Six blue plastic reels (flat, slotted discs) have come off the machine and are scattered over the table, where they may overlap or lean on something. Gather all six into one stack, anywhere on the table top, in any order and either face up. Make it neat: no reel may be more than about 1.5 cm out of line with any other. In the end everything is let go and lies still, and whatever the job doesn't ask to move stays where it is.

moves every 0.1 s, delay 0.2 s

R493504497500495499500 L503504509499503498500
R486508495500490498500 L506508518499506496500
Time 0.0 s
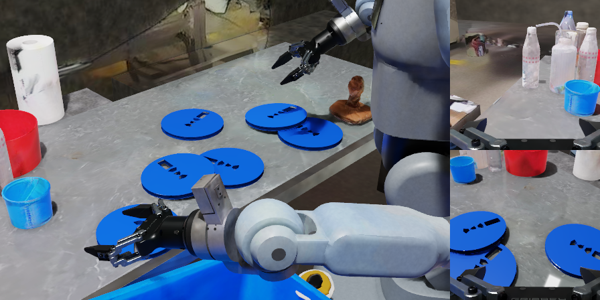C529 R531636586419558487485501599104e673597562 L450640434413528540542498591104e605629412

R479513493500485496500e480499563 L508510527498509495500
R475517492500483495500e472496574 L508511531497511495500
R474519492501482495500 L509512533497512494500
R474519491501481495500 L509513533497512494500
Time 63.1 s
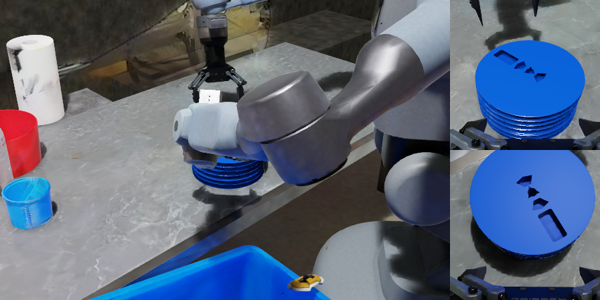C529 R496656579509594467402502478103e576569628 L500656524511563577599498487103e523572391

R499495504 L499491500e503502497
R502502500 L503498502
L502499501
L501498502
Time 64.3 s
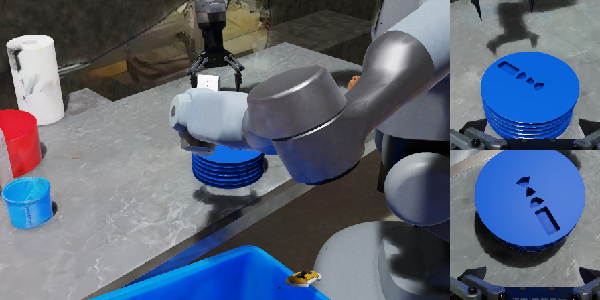C529 R496651581509594466402501478103e576565629 L499651522511562577599499486103e525569388

hold
hold
hold
hold
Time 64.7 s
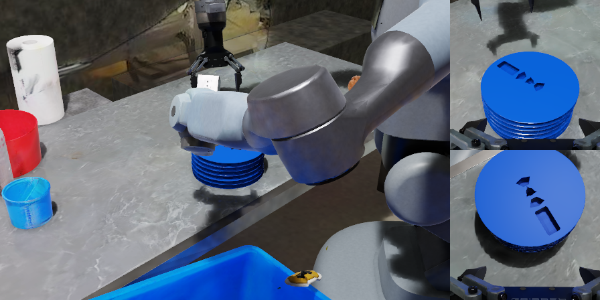C529 R496651581509594466402501478103e576565629 L499651522511562577599499486103e525569388

done
